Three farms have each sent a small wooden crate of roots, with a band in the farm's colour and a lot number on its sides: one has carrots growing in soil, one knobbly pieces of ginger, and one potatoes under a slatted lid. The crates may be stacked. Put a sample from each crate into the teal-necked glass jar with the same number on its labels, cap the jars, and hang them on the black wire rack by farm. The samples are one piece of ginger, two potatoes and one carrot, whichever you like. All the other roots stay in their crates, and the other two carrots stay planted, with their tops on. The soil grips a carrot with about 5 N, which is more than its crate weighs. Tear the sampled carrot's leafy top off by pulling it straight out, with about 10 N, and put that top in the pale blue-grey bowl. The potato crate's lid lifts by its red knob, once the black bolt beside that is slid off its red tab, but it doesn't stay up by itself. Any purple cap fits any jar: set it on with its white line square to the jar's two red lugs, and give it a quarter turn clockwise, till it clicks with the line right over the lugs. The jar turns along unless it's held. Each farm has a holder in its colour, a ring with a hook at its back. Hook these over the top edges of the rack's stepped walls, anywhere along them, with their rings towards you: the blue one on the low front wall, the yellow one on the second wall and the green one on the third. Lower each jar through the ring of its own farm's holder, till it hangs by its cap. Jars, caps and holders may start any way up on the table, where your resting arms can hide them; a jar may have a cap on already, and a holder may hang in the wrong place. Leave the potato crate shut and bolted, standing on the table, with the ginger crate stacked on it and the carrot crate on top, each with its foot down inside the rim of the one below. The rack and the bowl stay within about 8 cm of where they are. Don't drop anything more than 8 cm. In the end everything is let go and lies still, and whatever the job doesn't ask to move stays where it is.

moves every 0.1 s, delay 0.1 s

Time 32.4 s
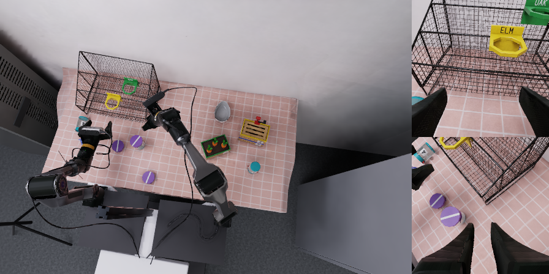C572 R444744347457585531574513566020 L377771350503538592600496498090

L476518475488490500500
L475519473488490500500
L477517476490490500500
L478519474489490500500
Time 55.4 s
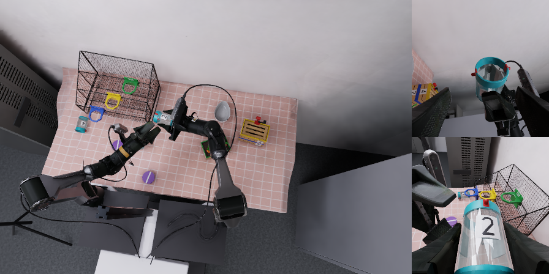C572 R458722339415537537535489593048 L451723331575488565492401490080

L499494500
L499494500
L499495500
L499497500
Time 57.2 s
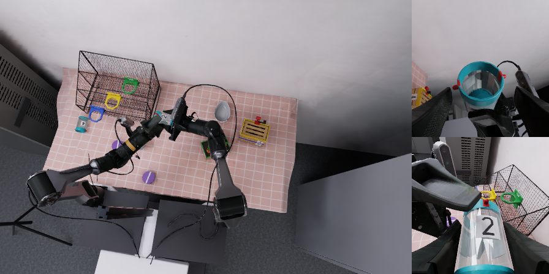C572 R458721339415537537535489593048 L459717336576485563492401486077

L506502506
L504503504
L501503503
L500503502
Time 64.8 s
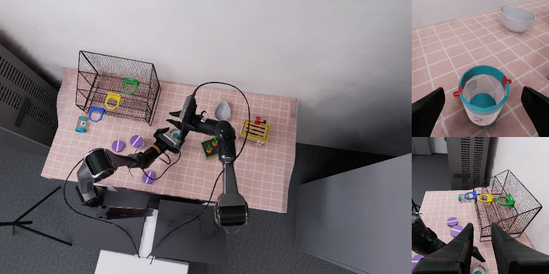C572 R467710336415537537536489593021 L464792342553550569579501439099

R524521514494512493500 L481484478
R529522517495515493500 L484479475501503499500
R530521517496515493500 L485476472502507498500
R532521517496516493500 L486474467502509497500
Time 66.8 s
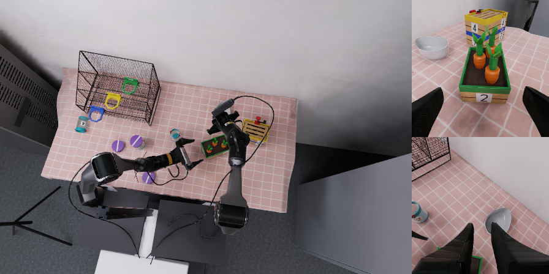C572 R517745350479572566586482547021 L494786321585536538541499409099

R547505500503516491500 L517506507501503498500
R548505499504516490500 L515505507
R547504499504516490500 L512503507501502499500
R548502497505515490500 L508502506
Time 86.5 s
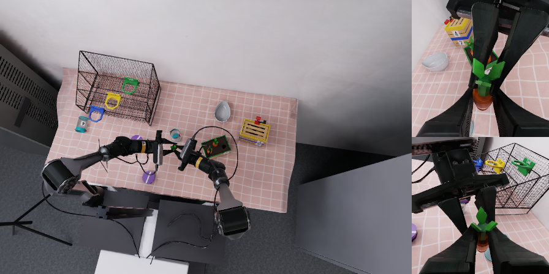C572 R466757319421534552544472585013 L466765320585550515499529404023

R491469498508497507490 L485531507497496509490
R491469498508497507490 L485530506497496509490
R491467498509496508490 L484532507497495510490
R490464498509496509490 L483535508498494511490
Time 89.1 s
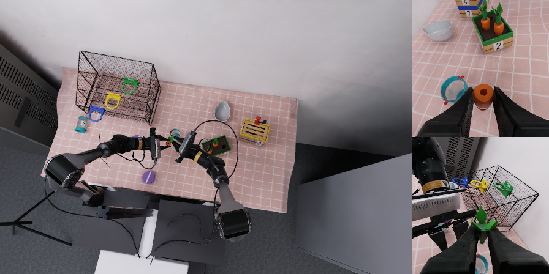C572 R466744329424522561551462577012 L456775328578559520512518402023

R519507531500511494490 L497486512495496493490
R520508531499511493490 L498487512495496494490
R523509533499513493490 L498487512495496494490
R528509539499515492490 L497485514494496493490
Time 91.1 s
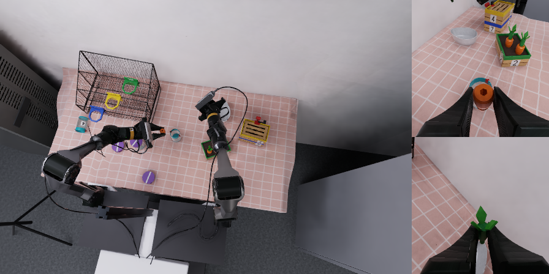C572 R508757377494556583574446541012 L452767338583550524528500404023

R531529508484510496490
R531533506481510497490
R524527504485507497490
R522532500483506498490
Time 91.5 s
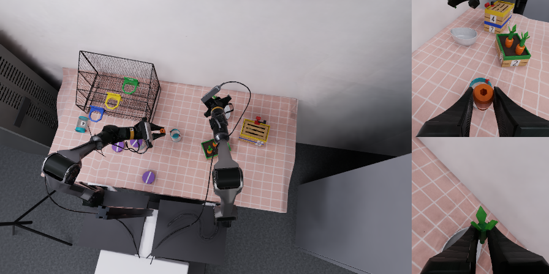C572 R516765380504569572576451542012 L452767338583550524528500404023

R521537498480506499490
R519544497479505500490
R515546494481504501490
R511538494486503501490
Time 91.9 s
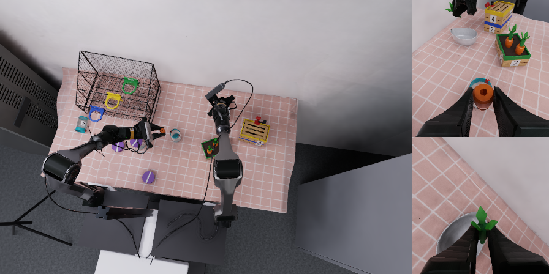C572 R520776380508581558579459546012 L452767338583550524528500404023

R508532496492502501490
R506526498496501500490
R506523499
R505521499
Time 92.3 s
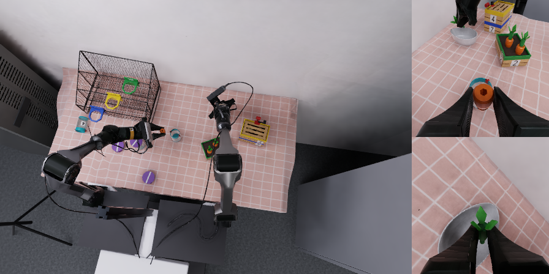C572 R521784379508585552580463548012 L452767338583550524528500404023

R505519499
R505517499
R506516499
R506516498
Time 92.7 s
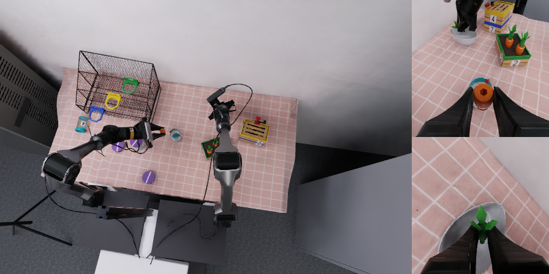C572 R521788380507585552580464548012 L452767338583550524528500404023

R505516498
R505514498
R505511498
R505508498
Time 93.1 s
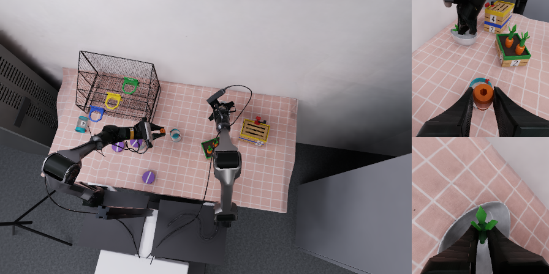C572 R521790380507585552580464548012 L452767338583550524528500404023

R505507498
R505507498
R505506498
R503503499
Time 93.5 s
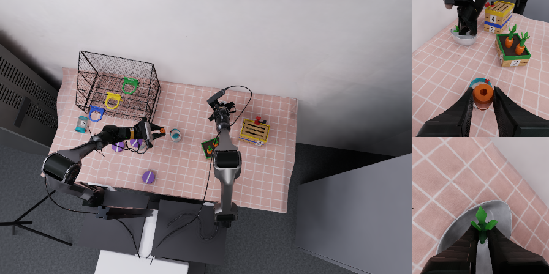C572 R522792379508585552580463548012 L452767338583550524528500404023

hold
hold
hold
R500500500500500500523
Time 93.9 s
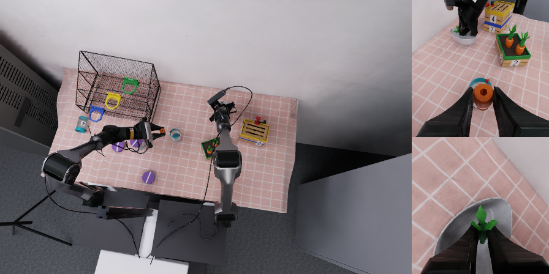C572 R522792379508585552580463548012 L452767338583550524528500404023

R500499500500500500523
R500499500500500500518
R500498500
R499489498
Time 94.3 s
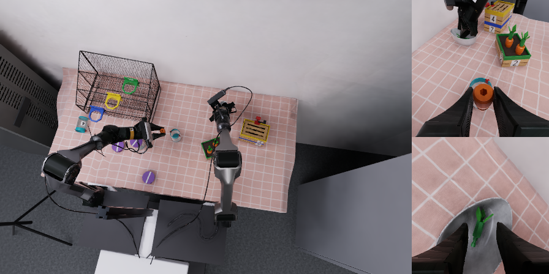C572 R522792379508585552580463548034 L452767338583550524528500404023

R499482496
R499477495
R498480496
R498482496
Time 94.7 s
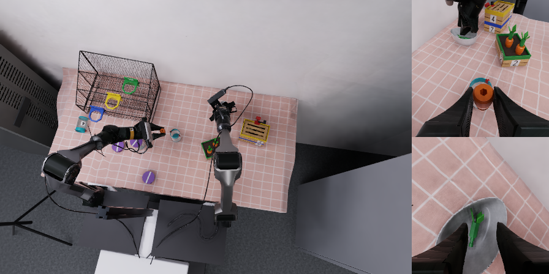C572 R522787378509585552580463548034 L452767338583550524528500404023

R498484497
R497483497
R497483498
R497484498
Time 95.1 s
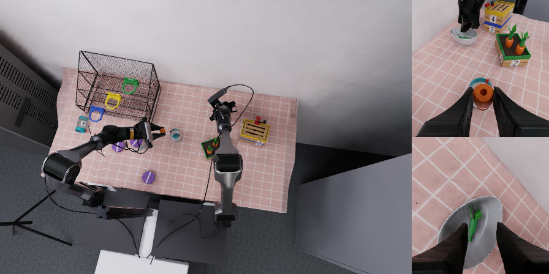C572 R523784377509585551580463548034 L452767338583550524528500404023

R497485498
R497486498
R497487498
R497489498
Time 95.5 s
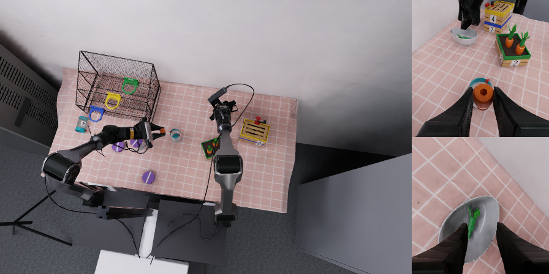C572 R523782377509585551580463548034 L452767338583550524528500404023

R496491499
R497492500
R497493500
R497493500
R497493499
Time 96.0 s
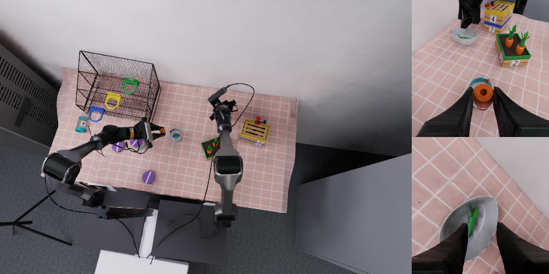C572 R523782377509585551580463548034 L452767338583550524528500404023

R497494499
R497496500
R498498500
hold
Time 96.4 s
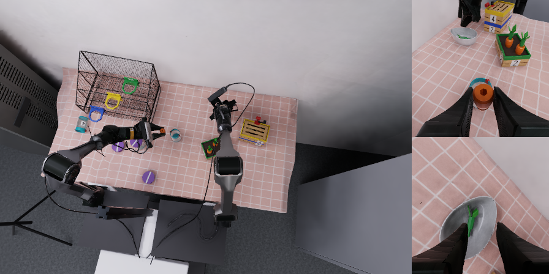C572 R522780377509585552580463548034 L452767338583550524528500404023

hold
hold
L512498503
L523497505
L531498508
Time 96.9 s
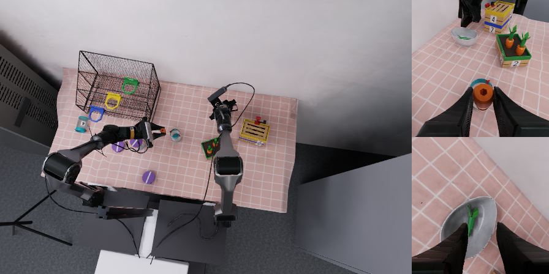C572 R522780377509585552580463548034 L454767339583550524527500404023

L533501510
L523513508500499500490
L514521506
L506519504
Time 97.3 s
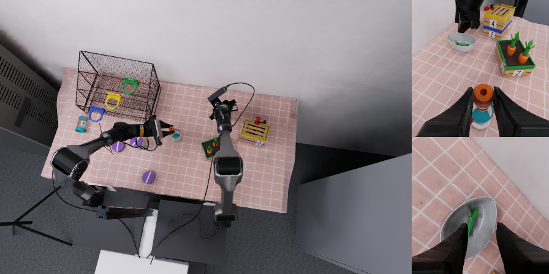C572 R522780377509585552580463548034 L462770342583550523527499404023

L503517502
L502515499
L501515498
L501514496
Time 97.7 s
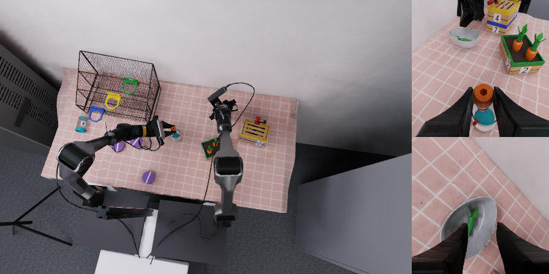C572 R522780377509585552580463548034 L463775343583550525528500404023

L501512495
L501511495
L501511495
L501511495
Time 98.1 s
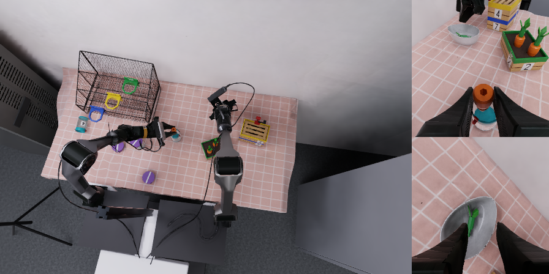C572 R522780377509585552580463548034 L463778343583550525528500404023

L501510495
L501507495
L500505495
L500503495
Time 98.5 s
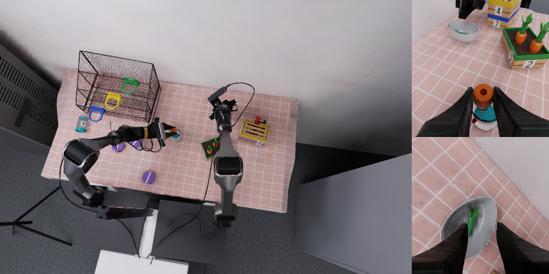C572 R522780377509585552580463548034 L463780343583550525528500404023

L500503495
L500503495
L500503495
L500502496
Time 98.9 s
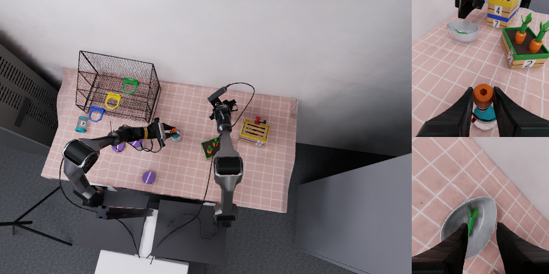C572 R522780377509585552580463548034 L463780343583550524528500404023

L501501497
hold
hold
hold
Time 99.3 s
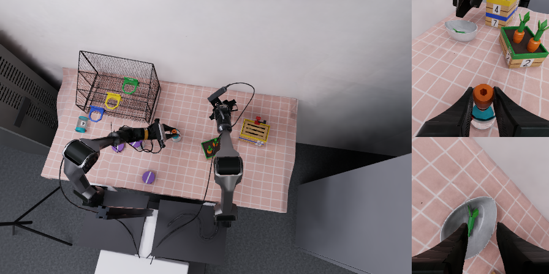C572 R522780377509585552580463548034 L463780342583550524528500404023

hold
L500500500500500499526
L500500500500500499526
L500500500500500500521
hold
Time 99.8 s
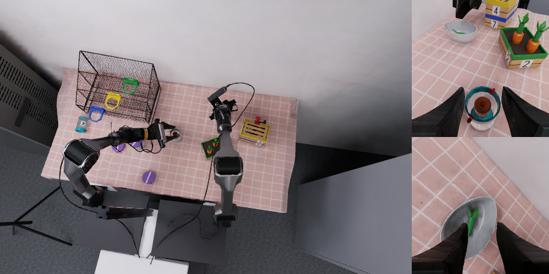C572 R522780377509585552580463548034 L464780342584550524528500404048

hold
hold
hold
hold
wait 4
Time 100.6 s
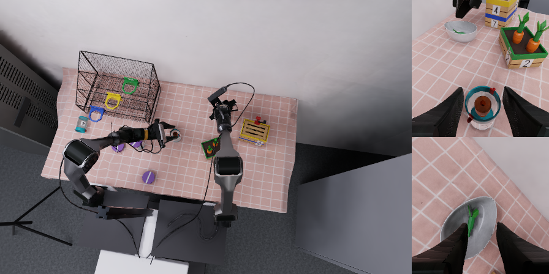C572 R522780377509585552580463548034 L463780342583550524528500404048

hold
hold
R487497499502499503540 L492487499500499500536
R475494498504499505540 L484474498500499500536
R471492498505499506528 L482469498500499499522
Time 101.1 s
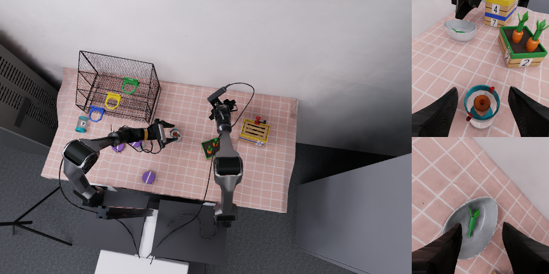C572 R519779376507585552580464548068 L462778341583551523527500404081

R465491498506499508509 L475467503500497499500
R462490496506499510500 L470470507500494498500
R459490494506499511500 L466470510499493498500
R470493496504500508500 L476477507499494498500
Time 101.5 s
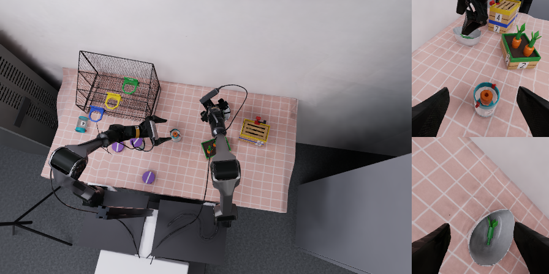C572 R506776373497582557582470549076 L452768344582550529534499406084

R471494494504501509500 L473482506499494499500
R468494491504502511500 L467485505499493499500
R463493488505502514500 L460486507500491500500
R471494492504502511500 L470488505500493499500
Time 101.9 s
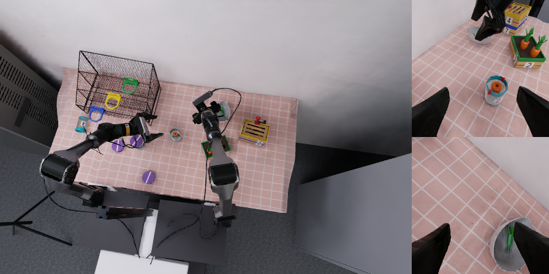C572 R497775370490580559585476547076 L443764346579551535541499409084

R474495492504503511500 L470491503500493500500
R475496491504505512500 L465494502499492500500
R474496489504506514500 L458496501499490501500
R480496493503505511500 L468496501500493500500
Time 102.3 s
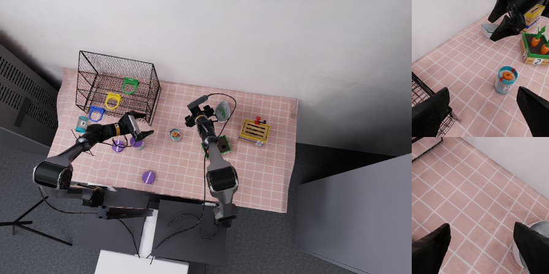C572 R488774366482577562589486544076 L431763347574552542550498413084

R483496494503506511500 L469499498500493501500
R485496493503507512500 L466501497500492501500
R485497491503508513500 L460504495499490502500
R489497494502507510500 L469502496500492501500
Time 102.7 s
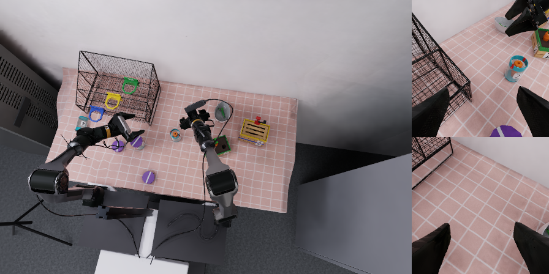C572 R483773362477573564592496538076 L420765347568555548558499419084

R492497494502507510500 L470504493500492501500
R493497494503508510500 L468507491500492502500
R493498492504509511500 L462509488499491503500
R495498494503508509500 L472506491500493502500
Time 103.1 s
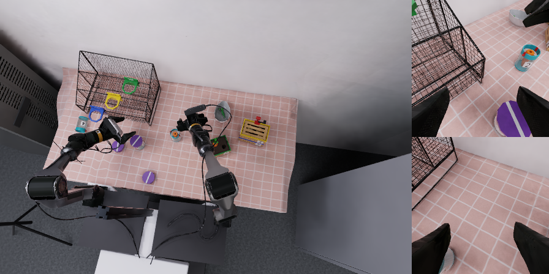C572 R480773359474570567595505531076 L409768344561558554567498426084

R499499490504508508500 L473508488500493502500
R502499485506509507500 L472511485500492502500
R503500481508510508500 L467514482499490503500
R503500487507508505500 L476510486500493502500
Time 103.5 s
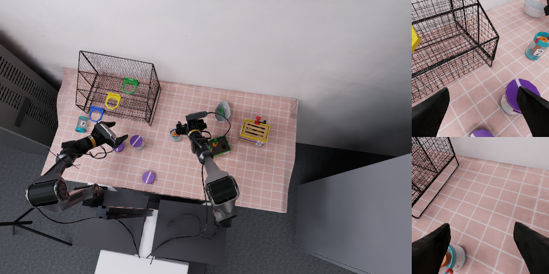C572 R479773353475564572597514521076 L398773339552561560576499435084

R507500486508503499500 L478512484500492502500
R510500482510500493500 L476514481500491502500
R512502478511498490500 L474517478499489502500
R510502477511495486500 L476519477498488502500
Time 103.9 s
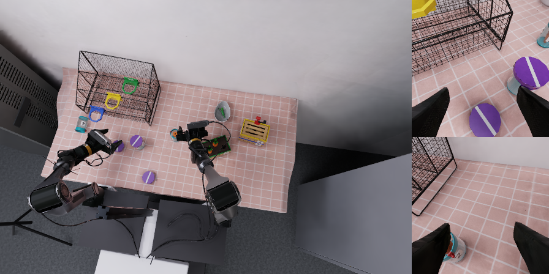C572 R482774346478559578597506522076 L390778333543564563583499444084

R509501478511494484500 L479522475498488502500
R506500485509495487500 L486516482499492502500
R503500485508493487500 L491517485499495503500
R499501482509491485500 L495519486498497504500
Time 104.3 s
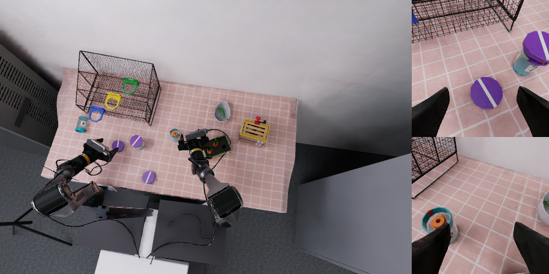C572 R483775340480555581596492528076 L386784326537567564587498451084

R487505478509489488500 L499518488497499504500
R477509477508490492500 L501516491497501503500
R477508482506493497500 L502511495497501502500
R478514488502499505500 L502507497
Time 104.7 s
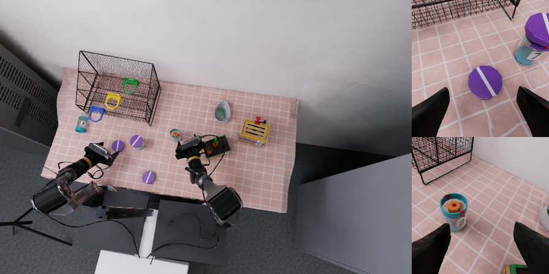C572 R476776332475551582589480540076 L386788323534570563587501451084

R479520492498504513500 L501504498
R481524495498508518500 L501502499
R484524497499508519500 L501502499
R489517499501506514500 L501502499
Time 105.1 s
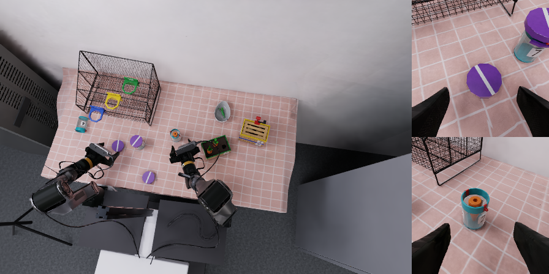C572 R470784330472548583594497533076 L386789323534570562587502451084

R491513504504503508500 L501502499
R492510507506500503500 L501501499
R492509509506499501500
R491505509506498501500
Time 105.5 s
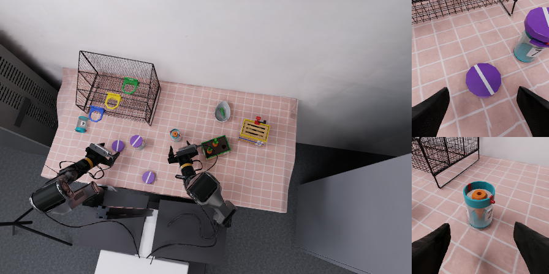C572 R468788331472544585595501531076 L387789323534570562587501451084

R493504509505498501500
R495504509503499501500
R496504509
R498504511
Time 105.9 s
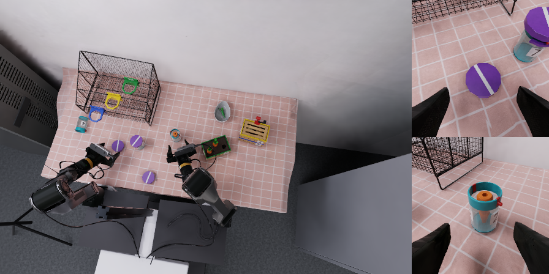C572 R466789333470542586594500533076 L387789323534570562587501451084

R500503509
R500502507
R500502504
R500501503
